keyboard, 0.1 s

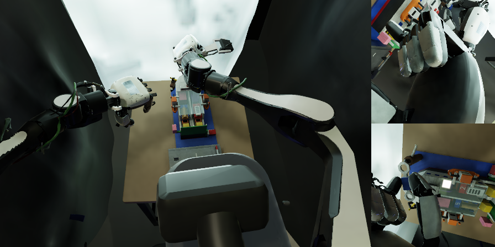R 48 636 600, -8 99 8, 37 11 -92, 12, tips 44 92 64, 45 53 69, 22 75 5, 35 74 -9, 46 75 -28. L -143 640 404, 40 86 -31, 73 -10 67, 42, tips 38 -107 74, 39 -40 76, 22 -73 14, 35 -74 -2, 50 -73 -16. Camera 765, 1 86 51, 100 -1 0

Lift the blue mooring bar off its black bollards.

R> d8 r1 e1 j4 x12 L> z6
